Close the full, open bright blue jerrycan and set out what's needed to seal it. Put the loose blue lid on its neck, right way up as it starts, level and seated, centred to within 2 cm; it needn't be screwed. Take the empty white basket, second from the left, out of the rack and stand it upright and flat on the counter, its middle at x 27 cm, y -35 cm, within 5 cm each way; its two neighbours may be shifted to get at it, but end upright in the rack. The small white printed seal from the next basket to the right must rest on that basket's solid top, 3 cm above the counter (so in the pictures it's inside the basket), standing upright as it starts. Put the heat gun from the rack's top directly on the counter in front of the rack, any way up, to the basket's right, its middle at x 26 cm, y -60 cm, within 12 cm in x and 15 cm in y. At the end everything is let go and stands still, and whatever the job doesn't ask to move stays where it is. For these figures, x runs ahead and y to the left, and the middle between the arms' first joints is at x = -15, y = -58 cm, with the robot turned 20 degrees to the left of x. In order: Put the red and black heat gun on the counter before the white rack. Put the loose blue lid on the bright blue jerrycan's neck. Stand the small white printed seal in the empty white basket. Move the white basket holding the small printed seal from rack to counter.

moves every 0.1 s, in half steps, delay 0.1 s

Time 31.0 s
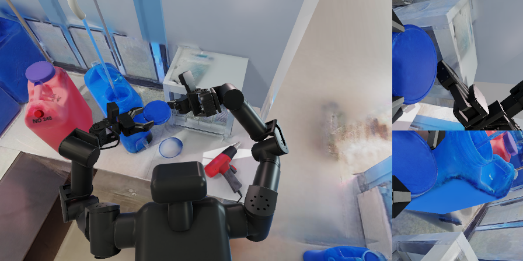C559 R469691408429556543564526573000e567698355 L449692394579523557559499419079e385730309

R433402499 L456398514502508499500e454416540
R428420502500498502500 L451418517502508500500e447418516
R425434505 L448436521504508501500
R416454509500500502500 L439458525502508500500
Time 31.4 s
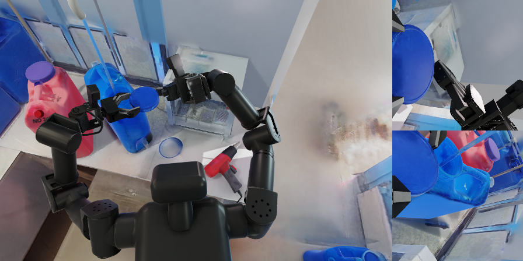C559 R459678412429555544565526571000e557686359 L439678398581522555556500417079e379719314

R409464514 L432472527500508500500
R400478514500498502500e430446500 L425488530498508501500
R400484516500500502500e430442494 L423494529498508500500
R411492510 L435502524498506500500
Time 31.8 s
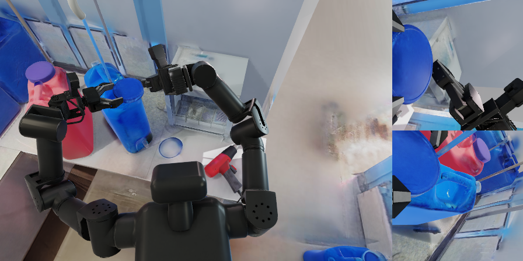C559 R441675418431555547567526569000e543677359 L420674405583522552553500415079e372709312

R423496505502498500500 L448506519
R442506501 L466516515
R455514498 L479524510500506500500
R469520493e494490499 L492530506
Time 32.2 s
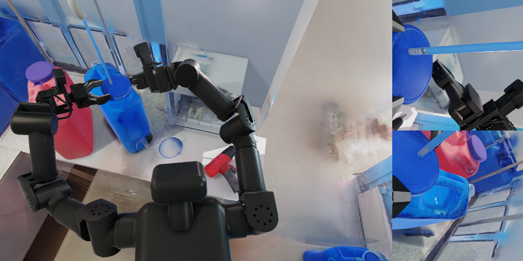C559 R433677422431555548568526569000e536673358 L412676409583522551552501415079e371707311

R476522490e504492499 L500532502
R485518486 L509528498
R485512484 L509524496
R485504484 L510514494
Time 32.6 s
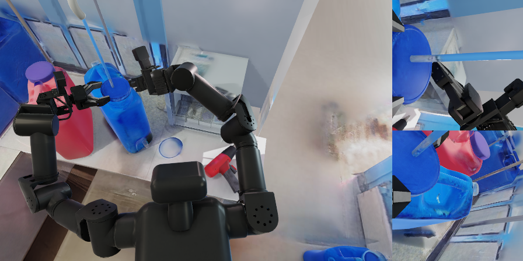C559 R432680422431554548568525569000e537673358 L411680409583522551552501414079e371708310

R486502482 L512510494
R488500483 L512506494
R488500483 L512504494
R487500485 L512504494
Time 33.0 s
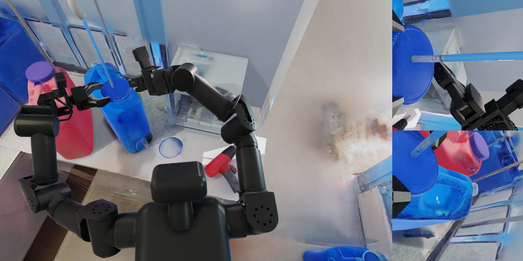C559 R432681422431554548568525569000e537673358 L411681409583522551552501414079e370708309

R487500485 L512504494
R488500483 L512504494
R488500483 L512504494
R487500485 L512504494
R485500484 L512504494
R485500484 L512504494
R488500483 L512504494
R488500483 L512504494
R496500493500498500500 L505502497500502500500
R503500503500500500500 L496500499500500500500
R515500508 L489500493
R526500512 L482500488
R556508515502510499500 L458500476500500500509
R579516512504518499500e579528506 L440500465500500500509
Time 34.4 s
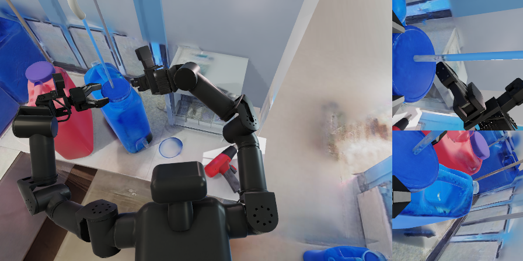C559 R437681424433554550570524568000e542675359 L408681407584522550551501414079e369708307

R581546496506524499500e591556505 L431502463498498500513
R579572488507528496500 L433504462498498500508
R569604469506530493540 L449504472500498500508
R571618467508534494540 L467504482
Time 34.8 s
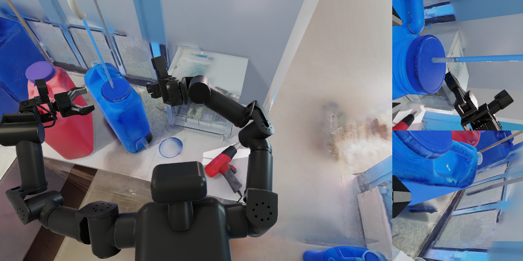C559 R454692423446552567583519552008e557688358 L395681400583522551552501415092e366707301

R569630469508532494540 L486504491
R569632475505532495540 L495500495
R572630482505532495532e534606459
R574630484505532495519e527604453
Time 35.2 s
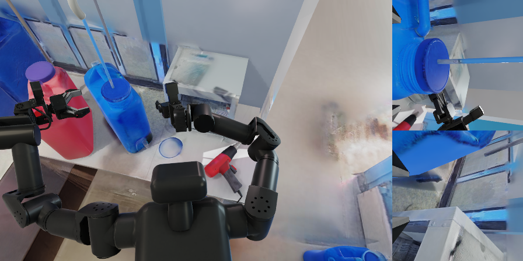C559 R468715419466547581594512532065e567707353 L394681399583522551552501415095e365706299

R579628494503534495506
R582626503504534493500
R590614521506534493500
R595606534504534493500
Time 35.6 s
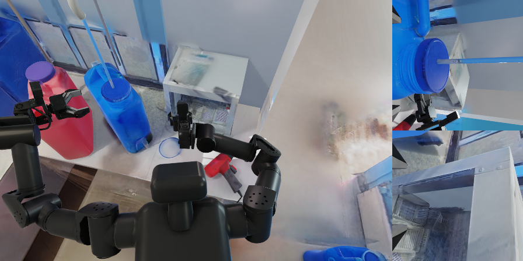C559 R484737421489543590599508509071e571722344 L393681399583522551552501415095e365706299

R604596549504538491500e503550462
R605590553506538491500e494550464
R594580545504534493500
R585570540504530493500
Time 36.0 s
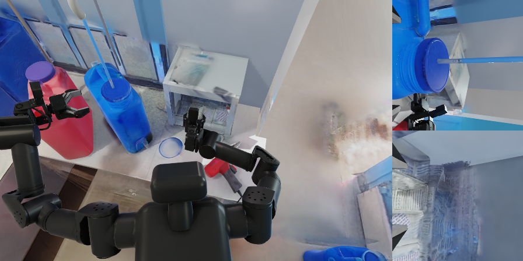C559 R507755432517537591598502481071e571730338 L393681399583522551552501415095e365706299

R557544528503522495500
R535532516501514496500
R515514508e492514490
R508506502e496512491
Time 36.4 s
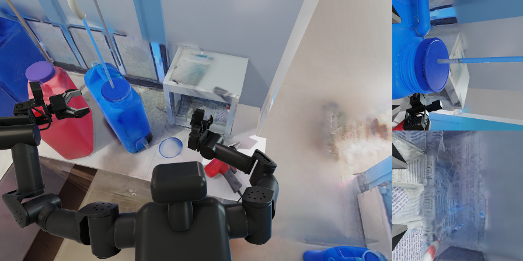C559 R513760436525536590596500473071e570733337 L393681399583522551552501415095e365706299

R502504499
hold
hold
hold
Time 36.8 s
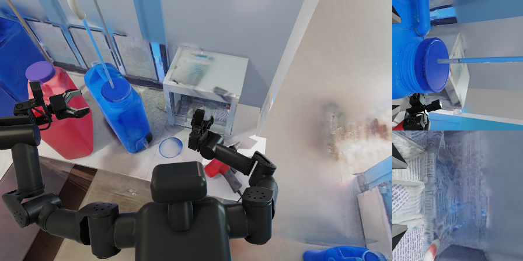C559 R513760436526536590596500473071e569733336 L394681399583522551552501415095e365706299

R503500513
R507502524
R515502541500500500491
R517504551500500500491
R516508547500502500490
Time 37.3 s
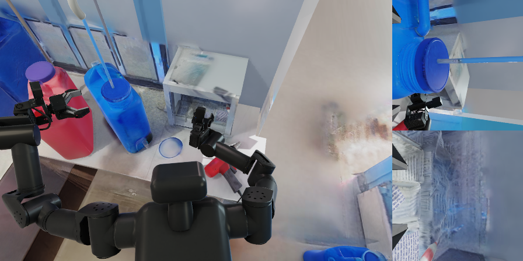C559 R515762442525536590596500474064e567733337 L394681399583522551552501415095e365706299

R510514535500502500495e477506503
R507516522e482508498
R507520514
R506514508
